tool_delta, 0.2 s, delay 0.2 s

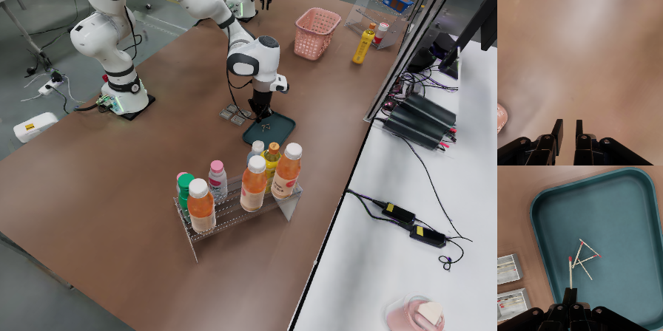R 97 823 850, -1 100 0, 71 0 -70, 1. L 117 592 1380, 0 100 -8, -99 -1 -13, 18. Camera 884, 5 81 59, 100 -6 0

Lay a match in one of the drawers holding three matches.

R492487485501501505499 L500500500500500500499
